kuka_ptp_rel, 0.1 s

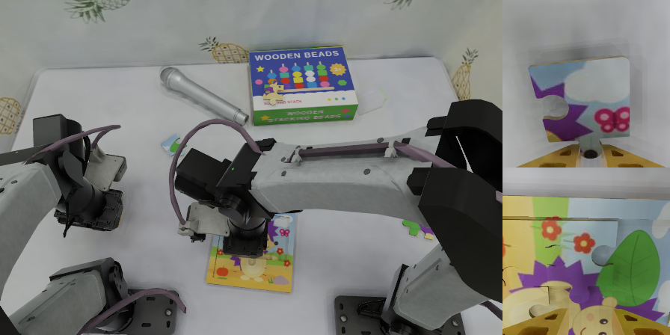R joints 64 94 53 -45 1 -24, 126 21 36, 5 5 -100, 100 -4 4, 23. L joints 16 59 27 -48 -1 22, 158 279 39, 16 7 -99, -10 -99 -8, 10. Camera -77 -8 635, 50 3 -87, 4 -100 -2

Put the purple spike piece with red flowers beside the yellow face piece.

R: PTP_REL {A1 0.10, A2 0.04, A3 0.03, A4 0.00, A5 0.10, A6 0.16}
R: GRIP(23.8)
L: GRIP(4.5)
